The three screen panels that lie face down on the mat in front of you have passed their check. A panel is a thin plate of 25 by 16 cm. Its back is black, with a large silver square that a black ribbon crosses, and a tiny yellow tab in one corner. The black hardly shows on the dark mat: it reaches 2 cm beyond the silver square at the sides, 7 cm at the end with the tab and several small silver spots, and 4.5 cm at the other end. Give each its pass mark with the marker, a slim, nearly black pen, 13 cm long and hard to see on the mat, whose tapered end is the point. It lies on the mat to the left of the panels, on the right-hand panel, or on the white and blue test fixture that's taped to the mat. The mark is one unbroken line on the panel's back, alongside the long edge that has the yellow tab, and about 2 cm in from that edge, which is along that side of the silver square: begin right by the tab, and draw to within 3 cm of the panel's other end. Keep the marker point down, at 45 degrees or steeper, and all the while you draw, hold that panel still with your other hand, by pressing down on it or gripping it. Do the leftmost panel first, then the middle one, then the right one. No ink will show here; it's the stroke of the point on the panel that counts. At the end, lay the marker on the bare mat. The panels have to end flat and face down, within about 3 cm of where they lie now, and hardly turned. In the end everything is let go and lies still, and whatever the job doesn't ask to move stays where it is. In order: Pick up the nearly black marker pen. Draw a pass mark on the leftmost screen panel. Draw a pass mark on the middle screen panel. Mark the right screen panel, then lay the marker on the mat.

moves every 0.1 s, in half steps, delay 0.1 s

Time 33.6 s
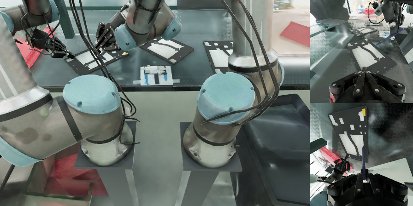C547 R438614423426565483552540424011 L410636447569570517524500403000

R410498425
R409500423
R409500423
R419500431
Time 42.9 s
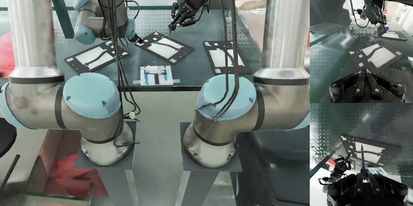C547 R519614466432559456570534437012 L484636478568569522531500405000

R582502418 L499504499
R581500419 L499504499
R581500419 L499504499
R575500427 L499504499
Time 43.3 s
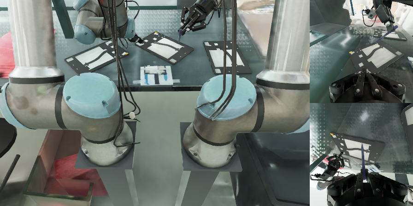C547 R528614457432559456570534437011 L484636478568569522531500405000

R569500433 L499504499
R554500449 L499504499
R540500461 L499504499
R525500474 L499504499
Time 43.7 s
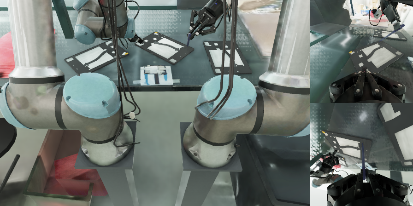C547 R536614449432558456570534437011 L484636478568569522531500405000

R515500484 L499504499
R510500491 L499504499
R506500495 L499504499
R504500496 L499504499
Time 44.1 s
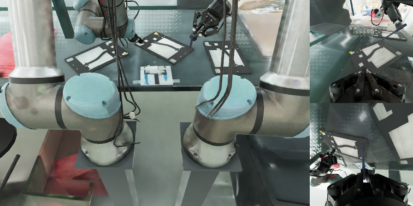C547 R538614448432559456570534437011 L484636478568569522531500405000

L499504499
L499504499
L499504499
L499504499
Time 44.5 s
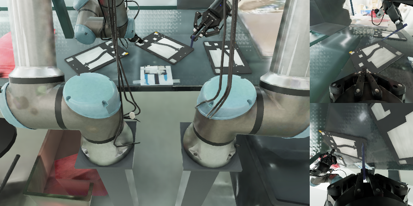C547 R538614447432559456570534437011 L484636478568569522531500405000

L499504499
R499490501
R499482501 L499500499
R504470504 L511486498
R508462509 L524472497
R529458520501512499490 L561462496
R548456529501522499490 L595452495
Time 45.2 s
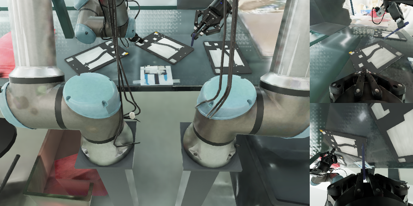C547 R539611447432558456570533437011 L486634477568570522531499405000

R569460540501534499490 L632454494
R585464550503544500490 L660458493
R599470556501550501490 L680466491501502499500
R606474561501554501490 L693472490
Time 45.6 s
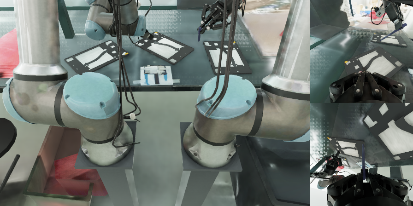C547 R547606452427559466560533428011 L502629477568570522531499405000

R610482562500556506490 L699480490
R613488562498556507490 L702486491
R613496562497556511490 L703494489
R616500563496556514490 L703500489
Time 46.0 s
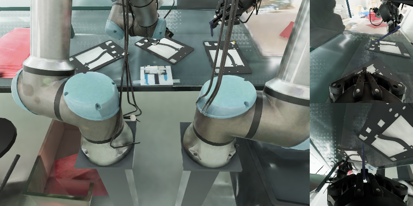C547 R561604459420558484541534416011 L526627476569570522530500405000

R616508563495554518490 L703508489500502500500
R614514561495554521490 L703516489
R601524555495544518490 L682526492
R587530548495536515490 L660532493
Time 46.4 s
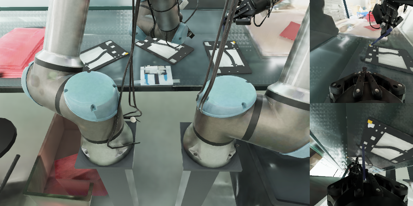C547 R574605466414551502519534408011 L550629475569570521530500404000

R563532534498522510490 L621534493
R544532525498514507490 L587534495
R526526517500508503490 L553528496
R515520511 L530522497
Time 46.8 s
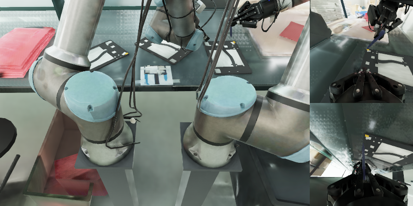C547 R582609470413548509509534406011 L564633474569570521529500404000

R507512507 L516514499
R504508504 L508508500
R501504504 L504504499
R500502503
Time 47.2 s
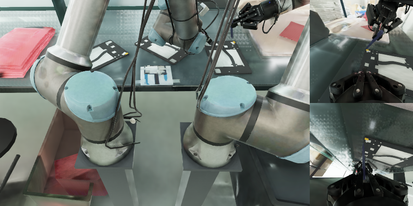C547 R583610470413548510508534406011 L566635474569570521529500404000

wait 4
L499500501
L499504501
L499504501
L499504501
L500504500
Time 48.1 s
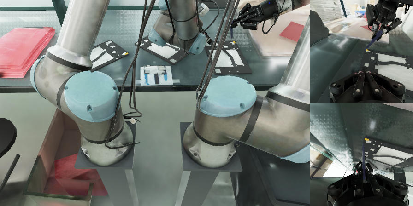C547 R582610471413548510508534406011 L566635474569570521529500404000

hold
L500502500
L500502500
L500502500
L500502500
hold
L499502501
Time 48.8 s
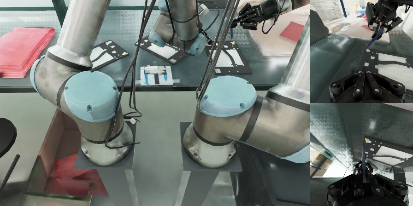C547 R582610471413548510508534406011 L567636474569569521529500404000

L499504501
L499506501
L500506500
L500508500
L499508499
L499510499
L499510499
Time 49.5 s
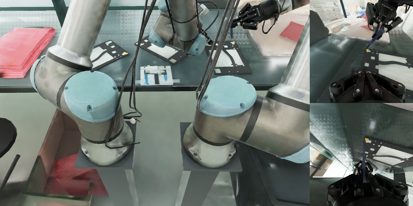C547 R582610471413548510508534406011 L567636474569569521529500404000

L499510499
L499510499
L497510497
R501504499 L497510497
R502508496 L497510497
R502510493 L497510497
R502514490 L497510497
R499516484 L497510497
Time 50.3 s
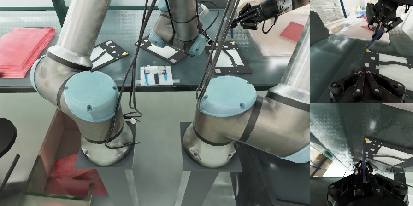C547 R583611471413548510508534406011 L567636475569569521529500404000

R500516479 L497510497
R499514469 L497510497
R499510460 L497510497
R499506445 L496510498
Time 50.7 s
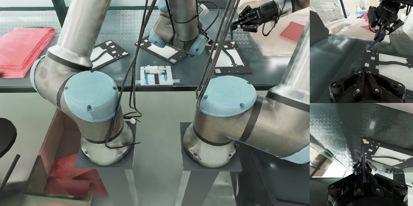C547 R583612468413548510508534406011 L567636475569569521529500404000

R499506431 L496510498
R497504413 L497510497
R498504402 L497510497
R497504395 L497510497
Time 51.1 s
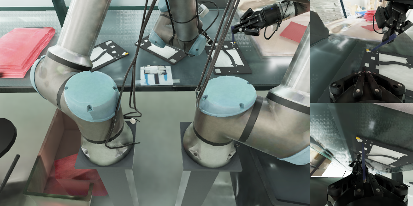C547 R582613460413548510508534406011 L567636475569569521529500404000

R496504391 L497510497
R496504388 L497510497
R496502385 L497510497
R496502385 L496510498
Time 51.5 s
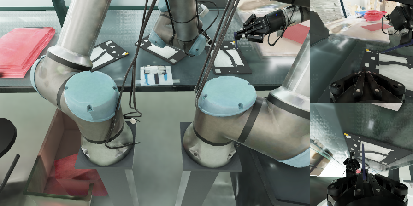C547 R582613447413548510508534406011 L567636475569569521529500404000

R496502385 L496510498
R497502387 L497510497
R497502387 L497510497
R497502387 L497510497
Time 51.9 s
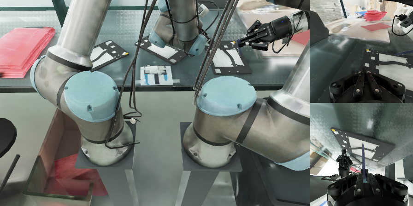C547 R582613433413548510508534406011 L567636475569569521529500404000

R499502385 L497512497
R497502395 L497512497
R498502405 L497512497
R498502426 L496510498
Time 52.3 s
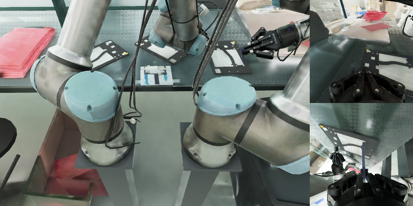C547 R582613420413548510508534406011 L567636475570569521529500404000

R499502445 L496510498
R499502463 L496510498
R498502477 L496510496
R498502486 L496510496
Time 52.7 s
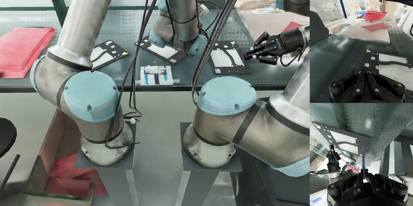C547 R582613414413548510508534406011 L567636475570569521529500404000

R498502491 L496510496
R497502494 L496510496
R499500496 L496510496
L494510497
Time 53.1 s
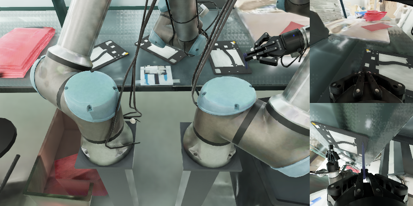C547 R582613413413548510508534406011 L567636475570569521529500404000

L496510498
L496510498
L496510496
L496510496
R500492500 L496508496
R500482500 L496506496
R506468503500498497490 L494500497
R512456505502498493490 L494494497
R536454510508492474490 L493482498
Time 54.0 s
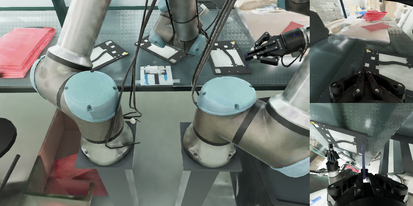C547 R582611413413548510508534406011 L567636475569569521529500404000

R557458513515488454490 L492470497
R581478518519482432490 L486456499
R599498521524476416490 L479448500
R606526522523470406490 L467448500
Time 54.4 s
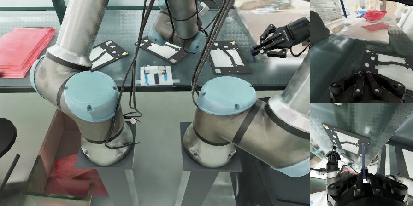C547 R589607414424564508521536409011 L566632474569570521529500404000

R609550523521466401490 L460448501
R602572521517462399490 L453452499
R594586520514460399490 L449456500
R578598518510458397490 L446460500
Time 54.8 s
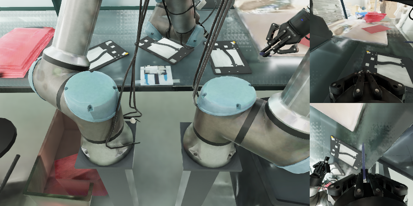C547 R601614416455589505549529417011 L561626475569570521529500404000

R566604516505456398490 L443462500
R549604512503464417490 L450466499
R536602510502472436490 L456468499
R522586507502482460490 L467474500
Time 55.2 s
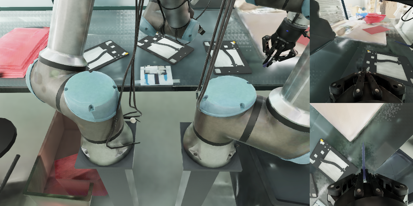C547 R609627417493600502569507428011 L554622475569570521529500404000

R512572505501490477490 L476478500
R506552503501496489490 L484484501
R503536503500498494490 L490488498
R501522501 L494492500
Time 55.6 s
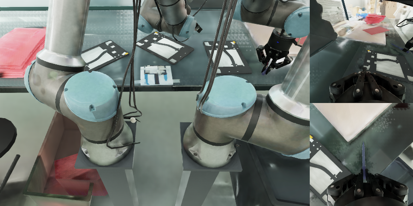C547 R610635418502600502572500431011 L552620475569570521529500404000

R499512501 L496496498
R499506501 L499496499
R499504501
hold
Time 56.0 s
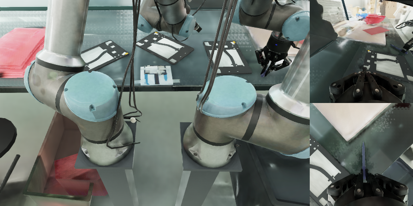C547 R611636418503600502572500431011 L552620475569570521529500404000

hold
R500498500500500500520
R500496500500500500520
R500492500500500500520
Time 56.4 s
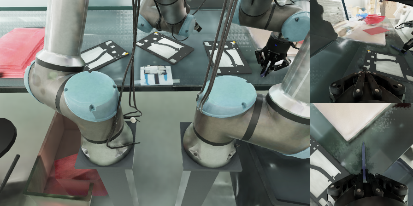C547 R610637418503600502572500431011 L551619475569570521529500404000

R500490500500500500520
R501476501500500500517
R501462501
R501426501
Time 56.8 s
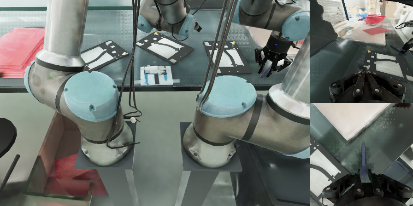C547 R610635418502600502572500431030 L551619475569570521529500404000

R501396501
R501386501
R501388501
R501416501
